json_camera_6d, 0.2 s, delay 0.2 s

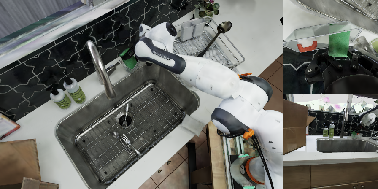R -90 -230 1035, -63 15 76, -50 68 -54, 76. Camera 1151, 1 -46 -89
{"arm": {"position": [-0.090, -0.230, 1.035], "rotation": [0.599, 0.718, 0.355, -0.496, 0.680, -0.540], "gripper": 0.076}}

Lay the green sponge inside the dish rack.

{"arm": {"position": [-0.090, -0.231, 1.035], "rotation": [0.592, 0.728, 0.345, -0.510, 0.670, -0.540], "gripper": 0.049}}
